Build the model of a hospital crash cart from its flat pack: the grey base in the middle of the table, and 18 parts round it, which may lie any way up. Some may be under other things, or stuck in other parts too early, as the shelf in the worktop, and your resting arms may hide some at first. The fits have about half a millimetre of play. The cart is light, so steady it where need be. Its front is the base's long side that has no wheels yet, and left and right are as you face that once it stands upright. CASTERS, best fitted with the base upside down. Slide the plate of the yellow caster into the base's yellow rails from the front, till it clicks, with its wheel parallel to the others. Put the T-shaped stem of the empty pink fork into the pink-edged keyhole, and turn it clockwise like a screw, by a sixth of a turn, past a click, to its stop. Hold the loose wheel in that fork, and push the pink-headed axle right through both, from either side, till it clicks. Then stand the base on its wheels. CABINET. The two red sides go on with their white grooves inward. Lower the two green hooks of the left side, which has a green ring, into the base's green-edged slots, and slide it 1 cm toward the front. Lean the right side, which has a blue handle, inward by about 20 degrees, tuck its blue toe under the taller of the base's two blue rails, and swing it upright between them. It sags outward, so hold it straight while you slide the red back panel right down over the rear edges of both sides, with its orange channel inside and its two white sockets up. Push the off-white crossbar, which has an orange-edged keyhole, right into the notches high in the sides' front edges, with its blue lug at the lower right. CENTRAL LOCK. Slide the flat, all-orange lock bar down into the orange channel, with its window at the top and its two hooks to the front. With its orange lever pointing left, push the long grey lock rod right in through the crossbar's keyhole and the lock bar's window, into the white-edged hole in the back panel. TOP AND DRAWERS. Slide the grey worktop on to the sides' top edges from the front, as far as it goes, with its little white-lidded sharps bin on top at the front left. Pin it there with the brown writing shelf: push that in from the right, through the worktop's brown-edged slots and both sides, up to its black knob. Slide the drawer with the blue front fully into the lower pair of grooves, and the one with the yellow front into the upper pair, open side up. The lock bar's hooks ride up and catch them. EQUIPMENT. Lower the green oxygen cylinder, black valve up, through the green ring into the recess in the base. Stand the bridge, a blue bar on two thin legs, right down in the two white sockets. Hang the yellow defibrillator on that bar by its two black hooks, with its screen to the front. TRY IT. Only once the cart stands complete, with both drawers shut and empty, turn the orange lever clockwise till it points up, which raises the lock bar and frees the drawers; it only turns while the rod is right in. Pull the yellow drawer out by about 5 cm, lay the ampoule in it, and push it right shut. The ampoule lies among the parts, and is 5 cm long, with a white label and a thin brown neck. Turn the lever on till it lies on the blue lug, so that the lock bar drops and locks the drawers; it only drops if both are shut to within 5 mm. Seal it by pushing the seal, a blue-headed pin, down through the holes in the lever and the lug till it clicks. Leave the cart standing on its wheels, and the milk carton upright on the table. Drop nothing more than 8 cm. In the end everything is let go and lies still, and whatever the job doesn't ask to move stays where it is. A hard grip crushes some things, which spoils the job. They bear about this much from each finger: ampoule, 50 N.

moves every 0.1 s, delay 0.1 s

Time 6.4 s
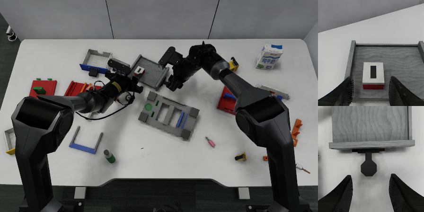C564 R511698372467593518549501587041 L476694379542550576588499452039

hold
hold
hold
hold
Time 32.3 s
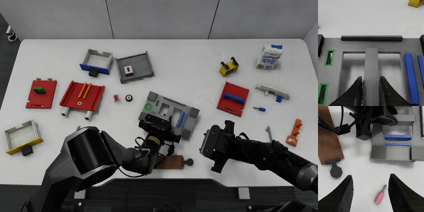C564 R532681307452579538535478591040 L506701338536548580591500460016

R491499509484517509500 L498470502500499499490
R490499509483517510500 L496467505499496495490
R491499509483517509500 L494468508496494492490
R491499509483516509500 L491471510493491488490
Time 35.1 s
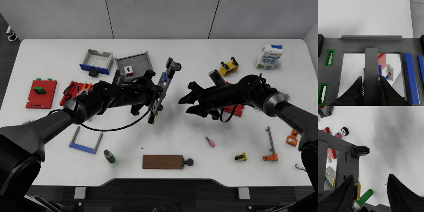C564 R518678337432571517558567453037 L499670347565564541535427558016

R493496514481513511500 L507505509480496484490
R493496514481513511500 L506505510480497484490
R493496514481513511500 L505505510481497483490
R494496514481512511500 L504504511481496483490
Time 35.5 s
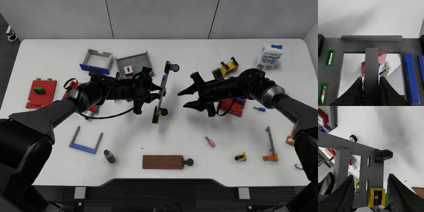C564 R517677343427567516541561433037 L500676349572563530522438576016

R494496514480512511500 L504502511481496483490
R495496514480511512500 L502500512481496482490
R495496515480511512500 L501498512481496481490
R496495515480511512500 L500496513482496481490
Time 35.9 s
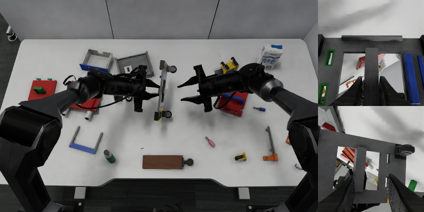C564 R516677348422561515523549416037 L500680352579557521509454589016

R496495515480511512500 L498495514482496481490
R491499511485508510500 L500492509488498485490
R487502506489504507500 L502490505494499490490
R485503503493501505500 L504488502499500494490
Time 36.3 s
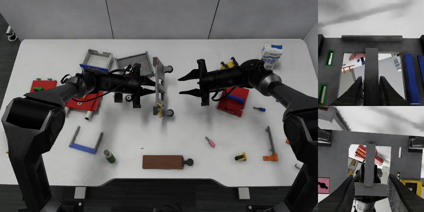C564 R516677354418556515507535407037 L498683356586549516499471596016

R485503501495500504500 L505487501500500495490
R484502499497499503500 L505488501500501495490
R485502499497499503500 L505488501500501495490
R486502501497499503500 L504490501501500496490
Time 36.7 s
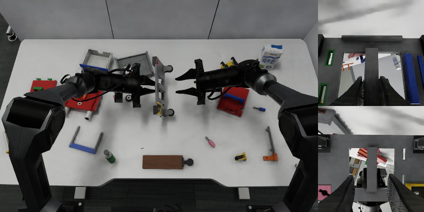C564 R513678355417554514503530405037 L498682356587547516498472596016

R487502502497500503500 L502494501
R488502501498500502500 L501497500
R491501499
R493500499
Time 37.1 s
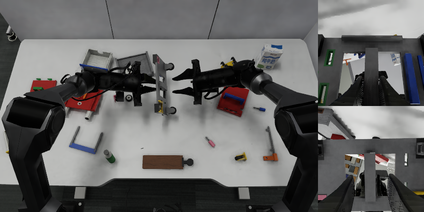C564 R511679356417553514502528404037 L499680356588544516496472596016

R494499499
R494499498
R494499498
R495499498
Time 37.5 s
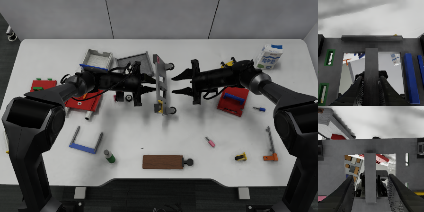C564 R510680356417553514502528404037 L499680356588544516497471596016

R497499499
R498499499
hold
R499499498
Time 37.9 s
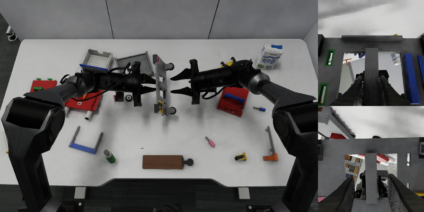C564 R510679356416553514502528404037 L499680356588544516497471596016

hold
hold
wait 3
R493504501
R488507502
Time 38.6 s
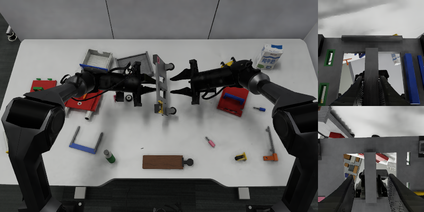C564 R509679356416553513502528404037 L499680356588544516497471596016

R485509503
R490507504
R493506506
R494505506502501500500
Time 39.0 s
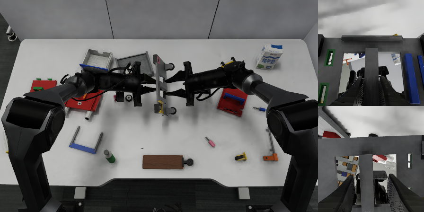C564 R505681355415552511504527404037 L499680356588544516497471596016

R494506506
R494506506
R494506506
R493506506
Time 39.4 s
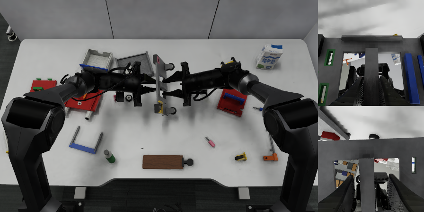C564 R503683356415551511503527404037 L499680356588544516497471596016

R495505505
R498504505
R500502505
R501501505
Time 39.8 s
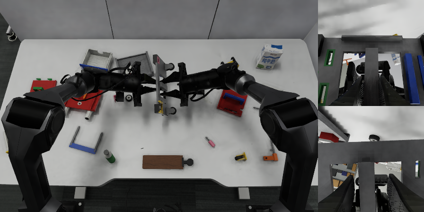C564 R500684356415551511503527404037 L499680356588544516497471596016

R502501504
R502502504
R501502503
R501501502501500499464
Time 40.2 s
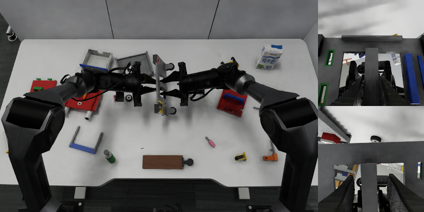C564 R501684357415551512503528404037 L499680356588544516497471596016

R501500501500500500464
R500500500500500500479
R500500500500500500485
R500500500500500500485
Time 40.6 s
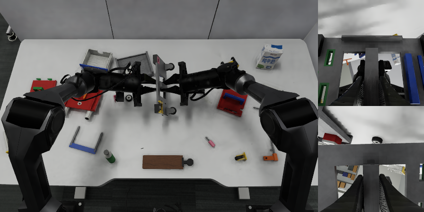C564 R501684357415552513503528404016 L499680356588544516497471596016

R500500500500500500485
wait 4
L500500501500500500519
L500500501500500500519
L500500500500500500516
R500498499 L499502500
R500496499 L499503500
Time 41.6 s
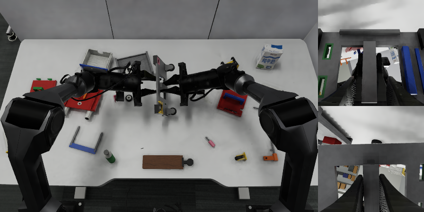C564 R501685357416552513502528404016 L499679356588544517496471596034

R500496499 L499503500
R500496499 L499503500
R499496499 L492499499
R499497499 L484495498
R500497499 L475492496
R500497499 L467491494500500502500
R500498499 L461497492500497506500
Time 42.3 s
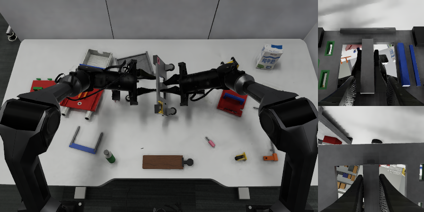C564 R501685357416552513503528404016 L496677356589543517497470595034

L457502491500495508500
L464505492500495508500
R498499494503496498490 L463511494501493510500
R497498489507492496490 L459515494502492512500
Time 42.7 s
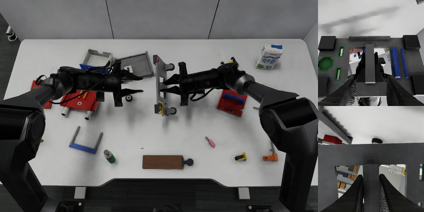C564 R501685357416552513503529404016 L483675354585548521494469595034

R496498485509489495490 L457516493502491514500
R496498483510488495490 L455517492503491515500
R496499482510487495490 L454518490503491516500
R497499483510488494490 L456518489503491515500
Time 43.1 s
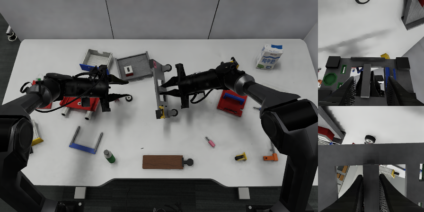C564 R500684354417555510512535407016 L472677352578556528491466594034

R497499481512486494490 L469514492502494511500
R498499480513485493490 L482509496501497507500
R498499479515483493490 L491506499500499504500
R499500478515482492490 L494505499500499503500
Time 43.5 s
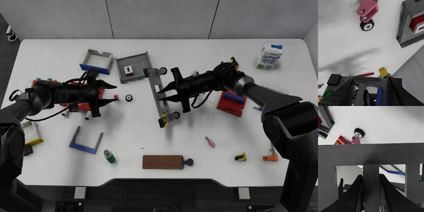C564 R499682347420559504530546417016 L462681350569563535488462592034

R500500478515482493490 L495505499
R500500479515482493490 L495505499
R501500480515482493490 L496504499
R501500480515482493490 L497502500
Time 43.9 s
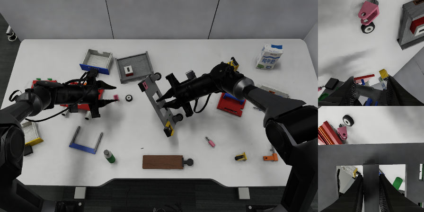C564 R499682340424565498549556433016 L461681349568564535488462592034

R502501482515482493490
R502502483515481493490
R502503485515481493490
R503504487516481493490
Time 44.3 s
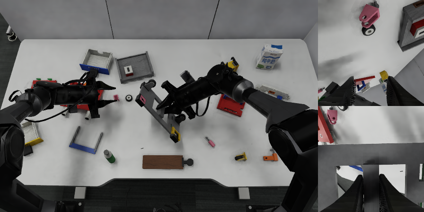C564 R499681334429571494565561454016 L461682349567565535489462592034

R502504489516481493490
R502505491516481493490
R502505493515481494490
R501505496516481494490
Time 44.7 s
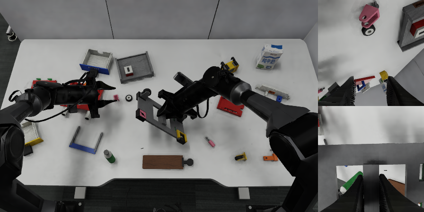C564 R500682330435576491575561476016 L461682349567565535489462592034

R500504498516481494490
R499503501516481495490
R498503504517480495490
R497504506517480495490
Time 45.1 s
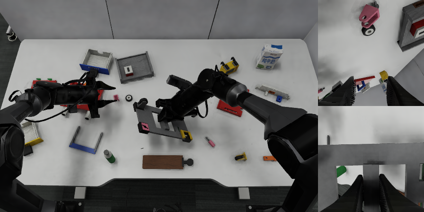C564 R500684327443582489582557505016 L461682349567565535489462592034

R496506507516480494490
R496508508515480494490
R495511509515480494490
R495512511515480494490
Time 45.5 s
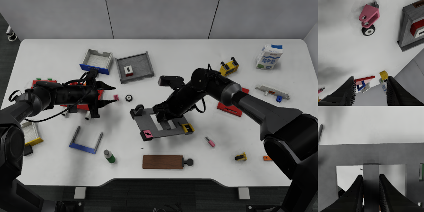C564 R500684328450586490581550532016 L461682349567565535489462592034

R494513513515480494490
R493513514515480494490
R492514516515480494490
R491514516515480494490
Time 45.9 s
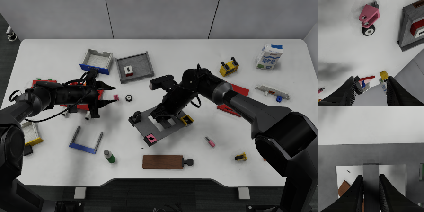C564 R499687330457590492575541553016 L461682349567565535489462592034

R490514517515480494490
R490513517515480494490
R489513517515480494490
R489512517515480494490
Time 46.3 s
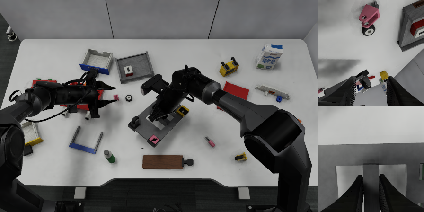C564 R496691334465594496561526575016 L461682349567565535489462592034

R489512518515479494490
R489512518515479494490
R489514518514480494490
R489516517513482494490
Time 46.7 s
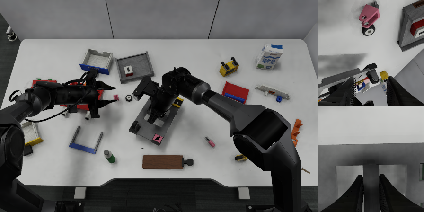C564 R494695337472596501543512590016 L461682349567565535489462592034

R491512513510488496490
R493512510507493498490
R494512509505497500490
R494512510505498501490
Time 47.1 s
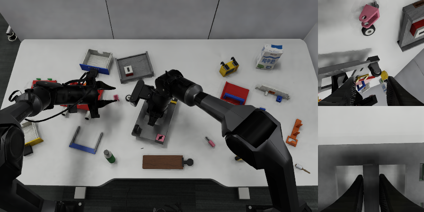C564 R493698339477597503532504595016 L461682349567565535489462592034

R493512510505498501490
R494512509505499501490
R495513508504499501490
R495513508504499501490
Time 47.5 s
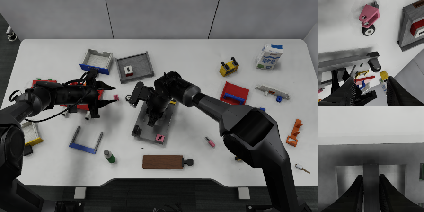C564 R492701339477597504530503595016 L461682349567565535489462592034

R495512507504499501490
R496509506503499501490
R496506506503499501490
R496505506503499501490
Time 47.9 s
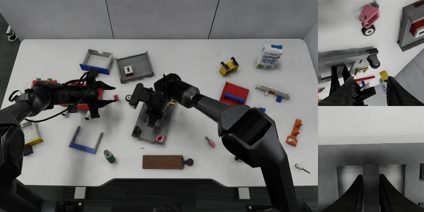C564 R492703340477597505530503595016 L461682349567565535489462592034

R496504507503499501490
R496504507503500501490
R497503506503500501490
R497501505
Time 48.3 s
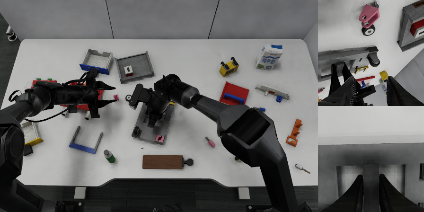C564 R492705340477597505529502596016 L461682349567565535489462592034

R498499503
hold
hold
hold
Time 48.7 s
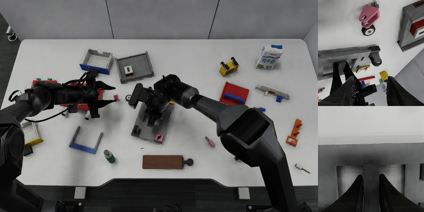C564 R491705341476597507529500596016 L461682349567565535489462592034

R500501500
R500503500
R500504501
R501506501
R501506500
R501506501
R502505500
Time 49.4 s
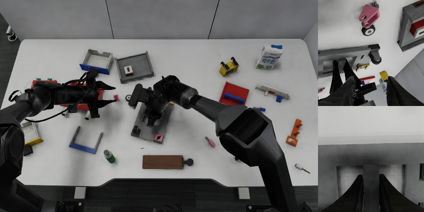C564 R491706341476597507529500596016 L461682349567565535489462592034

R502504500
R502502499
R503502499
R503503499
R503503499
R502502499
R502502499
R502502499
R502502499
R502502499
R501502498
R500500500
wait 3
R500500500500500500519
R500500500500500500519
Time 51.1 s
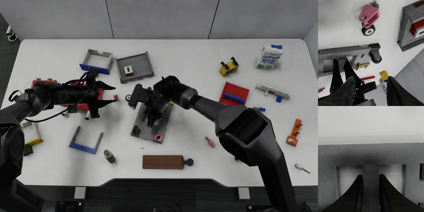C564 R491707342475597508529500596017 L461682349567565535489462592034

R500500500500500500515
hold
hold
hold
